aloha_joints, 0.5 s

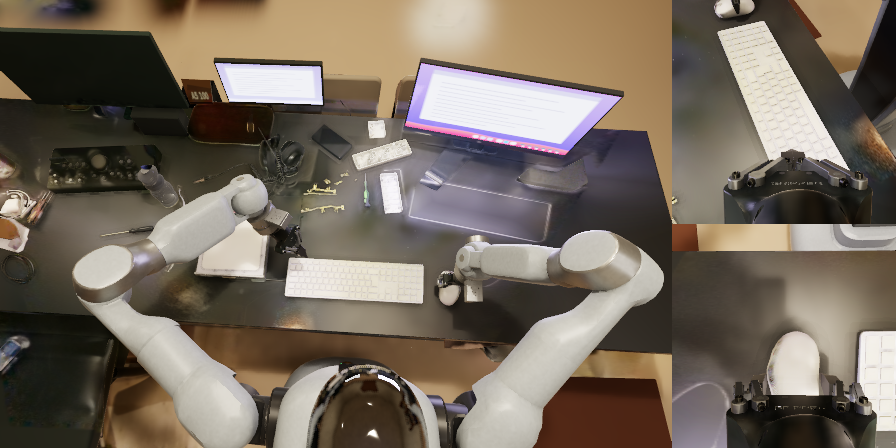R joints 54 59 -140 110 -23 17 -20, 361 -301 25, 0 0 -100, 2 100 0, 62. L joints -30 -35 87 -94 -36 3 65, 407 146 134, -21 -46 -86, -91 42 0, 0. Camera 59 35 1282, 37 2 -93, 5 -100 -1
[-0.519, -0.619, 1.513, -1.636, -0.627, 0.051, 1.141, 0.00, 0.941, 1.028, -2.445, 1.914, -0.397, 0.294, -0.341, 0.61]

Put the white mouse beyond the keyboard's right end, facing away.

[-0.519, -0.619, 1.513, -1.636, -0.627, 0.051, 1.141, 0.00, 0.917, 1.033, -2.438, 1.902, -0.402, 0.286, -0.336, 0.48]
